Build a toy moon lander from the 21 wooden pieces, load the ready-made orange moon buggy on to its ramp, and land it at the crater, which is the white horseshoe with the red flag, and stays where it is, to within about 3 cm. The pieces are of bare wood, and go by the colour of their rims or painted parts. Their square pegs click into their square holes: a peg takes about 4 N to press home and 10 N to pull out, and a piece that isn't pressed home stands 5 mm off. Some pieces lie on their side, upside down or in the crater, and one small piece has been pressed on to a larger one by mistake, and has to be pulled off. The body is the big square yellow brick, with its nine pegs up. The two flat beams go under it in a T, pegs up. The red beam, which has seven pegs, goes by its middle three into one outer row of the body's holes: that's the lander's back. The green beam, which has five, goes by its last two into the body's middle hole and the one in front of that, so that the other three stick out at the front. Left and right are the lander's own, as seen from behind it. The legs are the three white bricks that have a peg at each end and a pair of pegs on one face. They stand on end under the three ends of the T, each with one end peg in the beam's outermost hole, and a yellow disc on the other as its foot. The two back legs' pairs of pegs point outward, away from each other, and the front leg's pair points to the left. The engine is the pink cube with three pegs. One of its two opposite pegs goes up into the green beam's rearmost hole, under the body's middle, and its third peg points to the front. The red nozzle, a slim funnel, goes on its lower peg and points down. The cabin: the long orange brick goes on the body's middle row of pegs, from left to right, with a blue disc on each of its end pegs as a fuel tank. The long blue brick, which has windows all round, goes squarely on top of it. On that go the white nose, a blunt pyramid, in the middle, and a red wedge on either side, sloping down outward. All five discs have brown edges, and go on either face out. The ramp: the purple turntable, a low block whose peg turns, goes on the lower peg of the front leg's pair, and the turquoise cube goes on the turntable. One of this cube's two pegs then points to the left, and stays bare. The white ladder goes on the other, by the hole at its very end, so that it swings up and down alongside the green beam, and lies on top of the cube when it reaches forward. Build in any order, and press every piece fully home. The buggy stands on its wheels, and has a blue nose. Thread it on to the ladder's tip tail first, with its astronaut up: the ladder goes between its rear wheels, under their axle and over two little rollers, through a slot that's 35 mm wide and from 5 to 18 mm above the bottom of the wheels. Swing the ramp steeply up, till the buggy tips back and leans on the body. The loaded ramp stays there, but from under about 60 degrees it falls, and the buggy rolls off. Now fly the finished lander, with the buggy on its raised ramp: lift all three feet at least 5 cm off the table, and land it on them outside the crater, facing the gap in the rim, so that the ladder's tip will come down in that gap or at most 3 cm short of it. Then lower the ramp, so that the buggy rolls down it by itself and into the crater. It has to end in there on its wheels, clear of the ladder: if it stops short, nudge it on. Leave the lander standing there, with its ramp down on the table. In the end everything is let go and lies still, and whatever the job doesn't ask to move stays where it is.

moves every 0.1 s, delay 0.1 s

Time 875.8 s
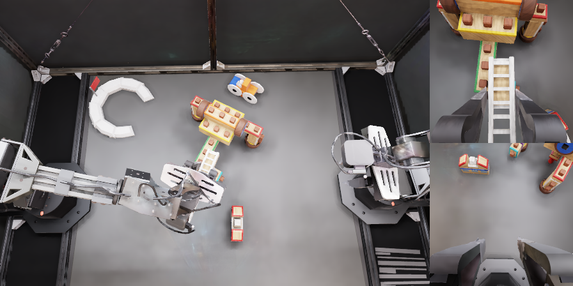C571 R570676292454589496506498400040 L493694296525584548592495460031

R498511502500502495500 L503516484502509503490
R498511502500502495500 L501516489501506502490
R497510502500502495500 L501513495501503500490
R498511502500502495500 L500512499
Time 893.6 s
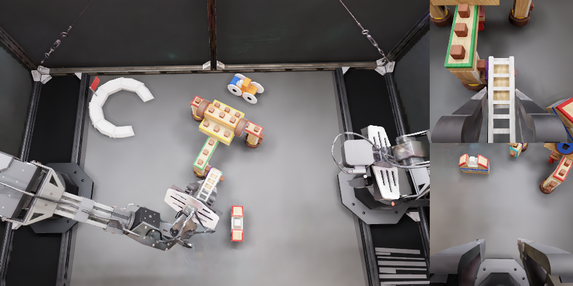C571 R570676292454589495506498400040 L493713289534573559588498452031

R497510502500502495500 L501496499
R498510502500502495500 L501498500
R497510502500502495500 L501497501
R498510502500502495500
R497510502500502495500
R497510502500502495500
R497510501500502495500 L501498500
R498511502500502495500
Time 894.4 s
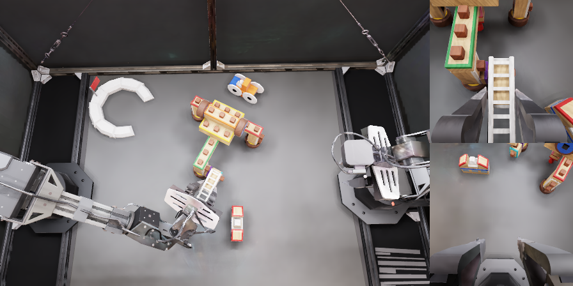C571 R570676292454589495506498400040 L494712288534573559588497452031

R497511501500502495500
R498511501500502495500
R497510501500502495500
R498511501499502495500
R497510501500502495500
R497510502500502495500
R498510502500502495500
R497510502500502495500
R497510502500502495500
R498511501500502495500
R497510502500502495500 L500500501497499502490
R498511502500502495500 L501499503494499503490
R497510502500502495500 L501499504492499504490
R497510502500502495500 L500500505492499504490
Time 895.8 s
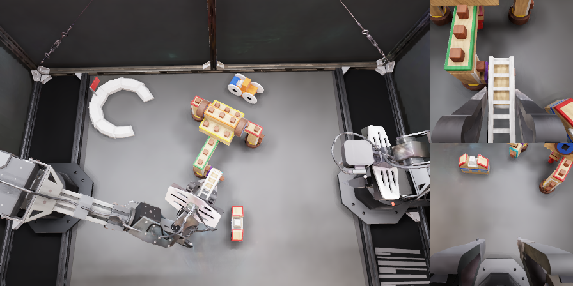C571 R570676292454589496506498400040 L494712289532577556588498453031

R497510502500502495500 L499501503495499503490
R497510502500503495500
R498511502500503495500
R498510502500502495500 L500501498
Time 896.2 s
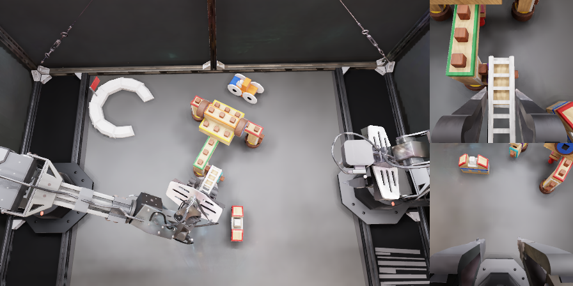C571 R570676292454589496506498400040 L494712290529581552589498454031

R497510501500502495500
R497510501500502495500 L499501498
R497510501500502495500
R498511501499502495500
R498510501499502495500
R497510502500502495500
R497510502500502495500
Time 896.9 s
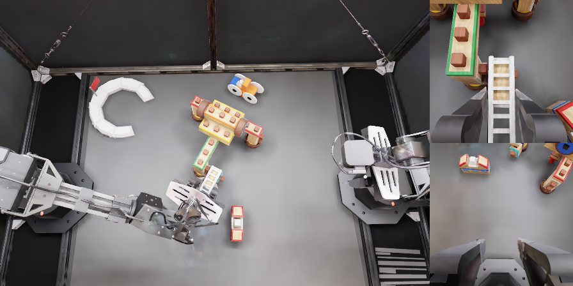C571 R570676292454589495506498400040 L494712290529581552589498454031

R497510502500502495500
R497510502500502495500
R497510502500502495500 L498504500
R497510502500502495500 L497507501
R498511503500502495500 L496508501500501500490
R497510502500502495500 L495508502
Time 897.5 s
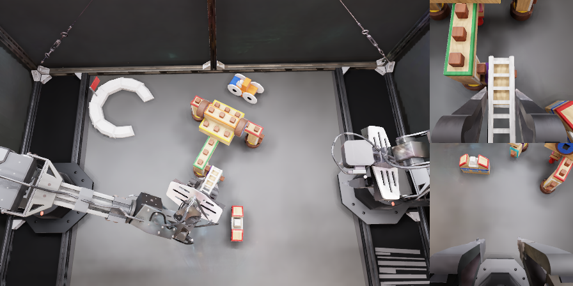C571 R570676292454589495506498400040 L494713290530581551588497453031

R497510502500502495500 L495511502501500502490
R498511502500502495500 L496511502
R497510503500502495500 L495511501
R497510503500503495500 L495513502501500503490
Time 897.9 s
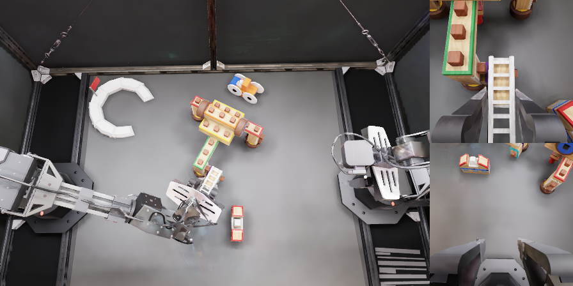C571 R570676292454589495506498400040 L494713290531580551588496452031

R497510502500502495500 L496514501
R497510502500503495500 L495513502
R498511502499503495500 L495511502
R498510502499502495500 L495510501
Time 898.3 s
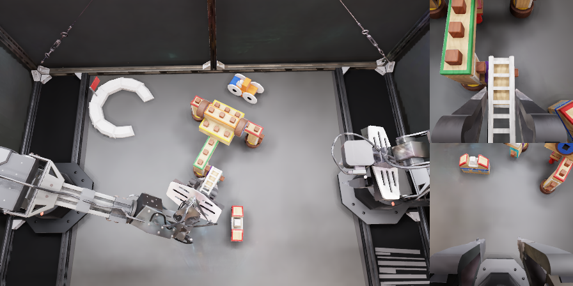C571 R570676292454589495506498400040 L494715290531580551588497452031

R497510502500502495500 L495510501
R498511503500503495500 L495509501
R498511502500503495500 L495510501
R497510501499502495500 L495511501
R498511501500502495500 L495510501
R498511502500502495500 L495510502
R497510502500502495500 L494511501
R497510501500502495500 L495510501
R497509502500502495500 L495510501
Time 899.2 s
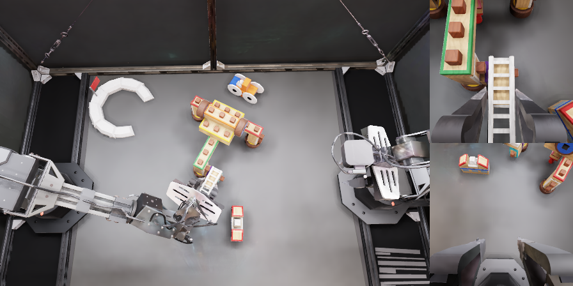C571 R570676292454589495506498400040 L494715290531580551588497452031

R498511502500502495500 L496509501
R497510501499502495500 L495508501
R498510502500502495500 L495509501
R497511502500503495500 L496509502
R497510502500502495500 L495509500
R497510501499502495500 L495508500
R498511502500502495500 L495509501
R498511502500502495500 L495509502
R498511502500502495500 L495509502
R497510502500502495500 L496508501
R498511502500502495500 L494509502
R497510502500503495500 L495509501
R498511502500503495500 L495510499502499501490
R498511502500502495500 L496510497503499499490
R497510502500502495500 L494511497506500498490
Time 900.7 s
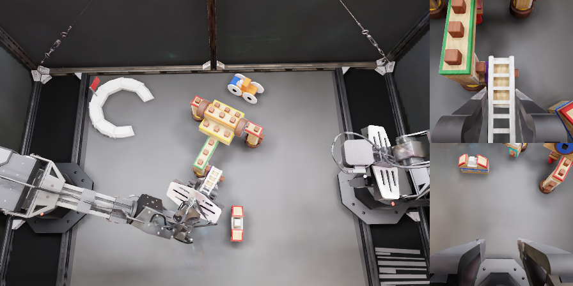C571 R570676292454589496506498400040 L494715291532579552588497452031

R498510501500502495500 L494512497507501498490
R497510501500502495500 L494512496509501498490
R498511501499502495500 L494512498510501498490
R497510502500502495500 L494512499511501498490
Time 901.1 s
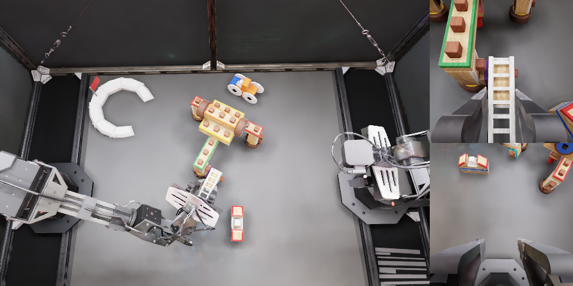C571 R570676292454589496506498400040 L494716290536572559588496452031

R497510502500502495500 L495510499510501497490
R497511502500502495500 L494511499509500498490
R497510501500502495500 L495511500508500499490
R497509502500502495500 L495509500506500500490
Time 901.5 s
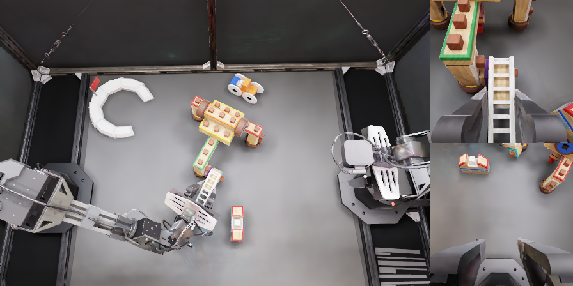C571 R570676292454589496506498400040 L493718289540564566587496452031

R497510501500502495500 L495509501504500501490
R498511502500502495500 L495508501
R497510501499502495500 L495507501
R497510501499502495500 L495508500
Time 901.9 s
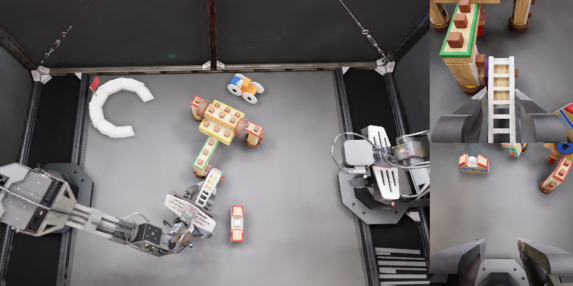C571 R570676292454589496506498400040 L493718289541560569587497451031

R497510502500502495500 L495507501
R497510502500502495500 L495508501
R498511503500502495500 L495507501
R497510503500502495500 L495507500
R498511503500502495500 L496508501
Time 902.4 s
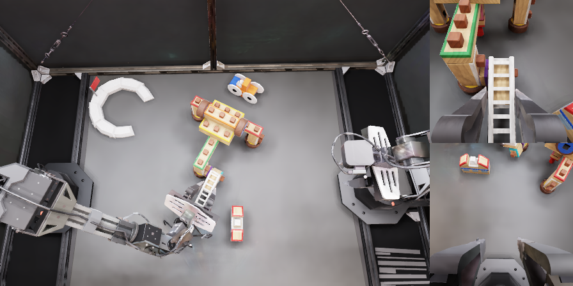C571 R570676292454589495506498400040 L493718289541560569587497451031

R498510502500503495500 L496507501
R498511503500503495500 L495508501
R497511502500502495500 L495508501
R497511502500503495500 L495508500
R497510502500502495500 L495508501
R497510502500502495500 L496507500501500501521
R498511502500502495500 L495509500501500502521
R497510502500503495500 L495508501501500502518
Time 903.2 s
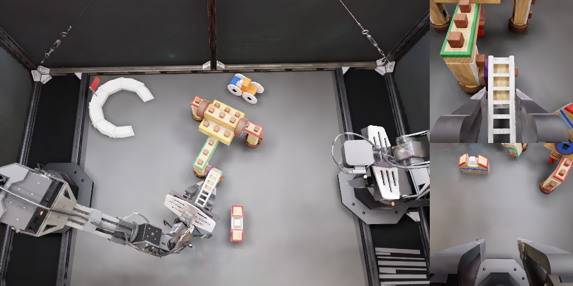C571 R570676292454589495506498400040 L493719289541560569587497451040

R497510502500502495500 L497505500
R497510501500502495500 L497504501
R497510502500502495500 L496505502
R498511501500502495500 L497504501
R497510502500502495500 L497504501
R497510501500502495500 L497504500
R497510501499502495500 L497504502
R498511501499502495500 L497503501
R497510502500502495500 L494496494
